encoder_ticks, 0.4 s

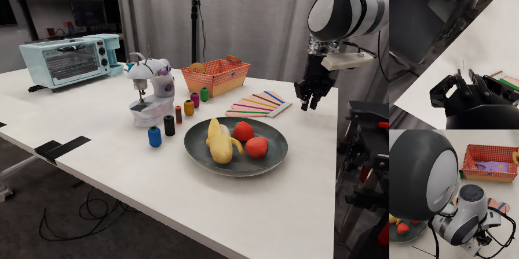R joints -30 22 -4 -154 18 176 0, 311 -238 27, 0 0 -100, 77 63 0, 31. Camera 390 518 320, 36 -80 -49, -92 -39 -3
1711,2303,2007,301,2254,4046,2046,31

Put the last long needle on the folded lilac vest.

1699,2312,2020,300,2253,4062,2031,30
